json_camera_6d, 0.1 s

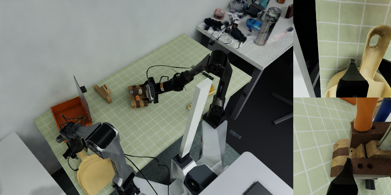R -19 -26 1344, -78 20 59, -20 -98 6, 64. L -320 271 1170, 0 61 79, 72 -55 42, 46. Camera 1147, 0 -61 -79
{"right": {"position": [-0.019, -0.026, 1.344], "rotation": [-0.585, 0.070, -0.808, -0.204, -0.977, 0.063], "gripper": 0.064}, "left": {"position": [-0.320, 0.271, 1.170], "rotation": [-0.696, -0.568, 0.439, 0.718, -0.553, 0.423], "gripper": 0.046}}

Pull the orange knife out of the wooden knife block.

{"right": {"position": [-0.051, -0.029, 1.316], "rotation": [-0.496, 0.089, -0.864, -0.217, -0.976, 0.024], "gripper": 0.053}, "left": {"position": [-0.320, 0.271, 1.170], "rotation": [-0.696, -0.567, 0.440, 0.718, -0.553, 0.422], "gripper": 0.047}}
